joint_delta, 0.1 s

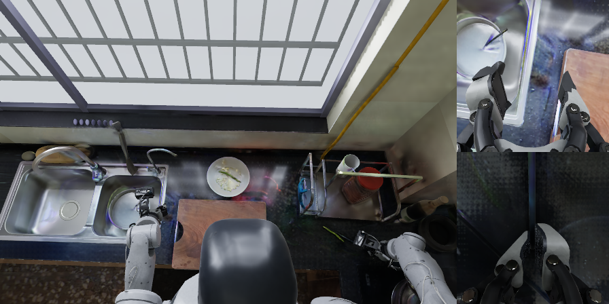R joints -68 -3 33 -73 -62 -45 3, 247 -586 205, 9 14 -99, 87 -49 1, 5. L joints 100 -78 -97 -127 77 10 -69, 385 329 340, 64 10 -76, 15 -99 0, 59. Camera 70 14 1516, 44 2 -90, 3 -100 -1

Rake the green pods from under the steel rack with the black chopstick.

R499503499498502499500496 L500500500500500500500501
